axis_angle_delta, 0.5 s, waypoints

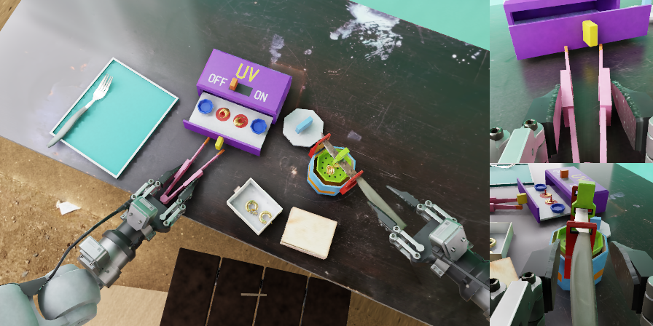R 585 -135 135, 53 78 -33, 84 -54 6, 39. L 562 206 11, 90 -36 -24, -37 -93 -1, 36. Camera 368 34 863, 28 8 -96, 28 -96 0

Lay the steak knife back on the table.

right rotation: 0.22 0.44 0.87 0.1; gripper: 4.0
left position: -0.4 -0.3 0.9; rotation: -0.75 -0.02 -0.66 0.7; gripper: 3.2
